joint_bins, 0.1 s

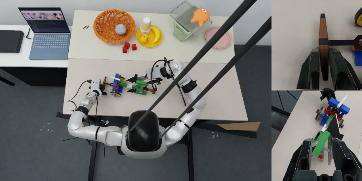R joints -100 -60 57 12 49 24 81, 282 -20 245, -8 69 -72, 94 29 17, 27. L joints -32 88 -44 -4 -92 18 0, 325 244 29, 71 -25 -65, -20 -97 15, 12. Camera -37 39 1046, 31 0 -95, 1 -100 1

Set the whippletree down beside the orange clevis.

128 128 128 128 128 128 128 86 129 127 128 128 129 127 128 0
